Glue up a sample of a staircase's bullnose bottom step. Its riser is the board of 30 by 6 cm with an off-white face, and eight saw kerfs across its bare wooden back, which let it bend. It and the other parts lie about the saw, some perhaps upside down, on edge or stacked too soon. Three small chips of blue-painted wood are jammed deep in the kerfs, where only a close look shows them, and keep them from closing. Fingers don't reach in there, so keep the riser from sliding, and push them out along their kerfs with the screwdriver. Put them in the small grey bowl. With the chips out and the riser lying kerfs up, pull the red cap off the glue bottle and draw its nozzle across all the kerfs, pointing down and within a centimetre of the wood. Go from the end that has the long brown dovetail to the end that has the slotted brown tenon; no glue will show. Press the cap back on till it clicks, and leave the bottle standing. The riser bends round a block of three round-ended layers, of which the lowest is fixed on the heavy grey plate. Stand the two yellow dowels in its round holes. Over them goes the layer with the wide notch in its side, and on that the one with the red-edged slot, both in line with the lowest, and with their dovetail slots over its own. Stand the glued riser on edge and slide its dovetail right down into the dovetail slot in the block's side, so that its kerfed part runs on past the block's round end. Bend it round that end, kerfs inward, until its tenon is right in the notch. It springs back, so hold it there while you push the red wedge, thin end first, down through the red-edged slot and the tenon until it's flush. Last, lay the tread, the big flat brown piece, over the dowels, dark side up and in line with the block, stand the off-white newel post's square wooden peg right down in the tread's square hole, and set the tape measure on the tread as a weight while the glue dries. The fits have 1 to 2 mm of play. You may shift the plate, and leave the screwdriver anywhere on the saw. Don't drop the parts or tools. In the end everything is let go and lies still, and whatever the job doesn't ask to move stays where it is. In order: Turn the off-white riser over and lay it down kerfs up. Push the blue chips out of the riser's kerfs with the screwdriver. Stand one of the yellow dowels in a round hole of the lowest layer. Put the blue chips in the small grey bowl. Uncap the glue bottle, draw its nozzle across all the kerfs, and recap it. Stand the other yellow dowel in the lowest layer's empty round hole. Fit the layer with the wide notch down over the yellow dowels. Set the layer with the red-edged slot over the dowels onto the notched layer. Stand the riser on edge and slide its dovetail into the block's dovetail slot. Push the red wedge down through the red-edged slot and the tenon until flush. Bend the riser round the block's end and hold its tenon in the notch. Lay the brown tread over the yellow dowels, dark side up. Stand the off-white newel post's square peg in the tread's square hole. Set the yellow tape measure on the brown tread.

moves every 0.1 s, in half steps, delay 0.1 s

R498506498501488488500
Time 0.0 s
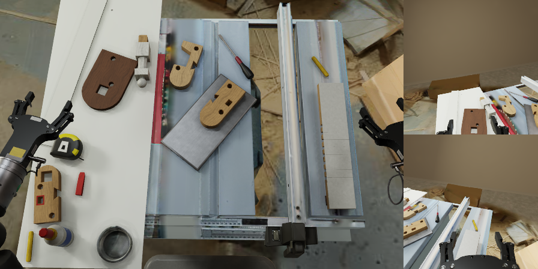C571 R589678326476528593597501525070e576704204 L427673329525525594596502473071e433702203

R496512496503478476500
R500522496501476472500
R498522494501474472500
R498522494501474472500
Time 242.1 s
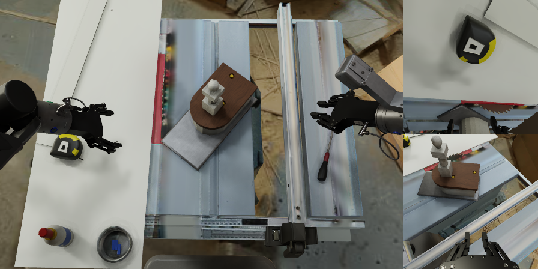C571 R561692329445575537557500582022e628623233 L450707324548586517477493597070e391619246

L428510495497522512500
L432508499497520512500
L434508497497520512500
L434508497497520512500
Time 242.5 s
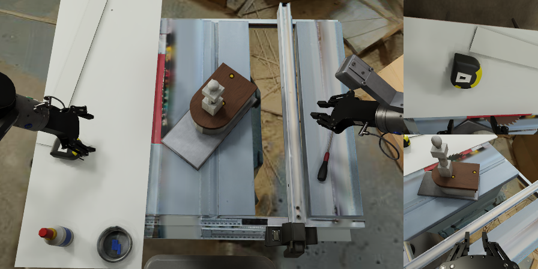C571 R561692329445575537557500582022e628623233 L437709323543590508494495600070e393619247

L436510497495516512500
L462508498496510508500
L468508497498508506500
L466508496498510506500
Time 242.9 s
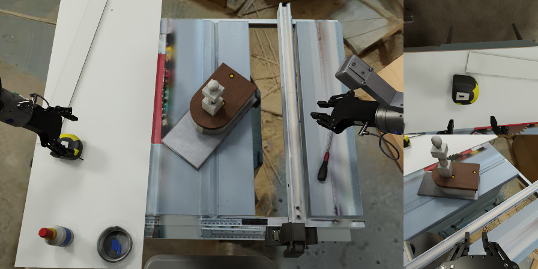C571 R561692329445575537557500582022e628623233 L427710322537593501505497600070e394619249

L466506496496510506500
L474504497496508506500
L478506499498506504500
L482506499500504504500
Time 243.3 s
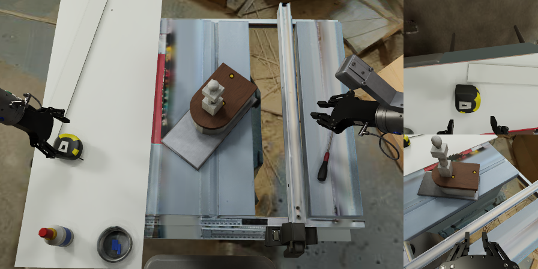C571 R561692329445575537557500582022e628623233 L421711322534594497512499599070e395619251

L482504497498504504500
L484502497
L482504499498504502500
L484504497
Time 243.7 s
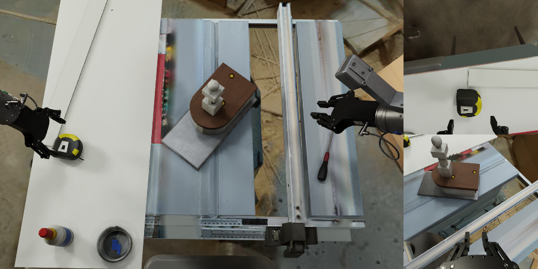C571 R561692329445575537557500582022e628623233 L419711321532595496516499599070e395619251

L490502498
L494502498
L496502498
L496502498
L496502498
L496502498
L496502498
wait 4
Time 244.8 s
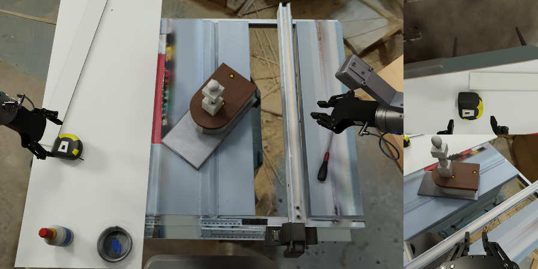C571 R561692329445575537557500582022e628623233 L417712321531595495516500599070e396619252

L506520500
L512538497
L514536495
L512530493
L510526498
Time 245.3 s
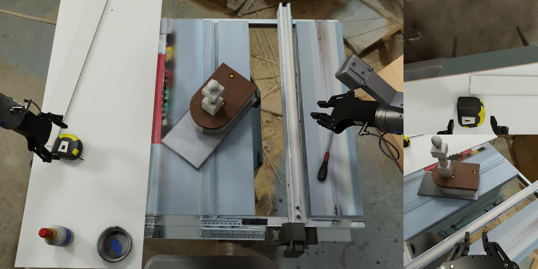C571 R561692329445575537557500582022e628623233 L418717321531595495516500599070e396621253

L510524498
L508516498
L506512500
L506512500
